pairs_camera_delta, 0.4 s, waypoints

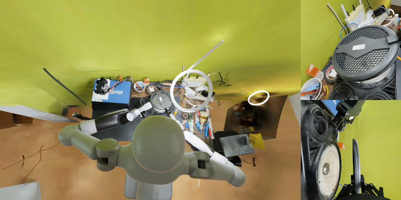R 110 60 1172, -50 -74 44, -3 -50 -87, 11. L -31 43 1231, 51 -32 80, 53 85 1, 2. Camera 1317, 1 -36 -93

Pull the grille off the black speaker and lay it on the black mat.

R: position x=-2 y=-5 z=-8 rotation rx=+0.3 ry=+0.0 rz=+0.0 grip=-11 | L: position x=-15 y=-4 z=-22 rotation rx=+14.5 ry=+3.0 rz=+9.5 grip=+15
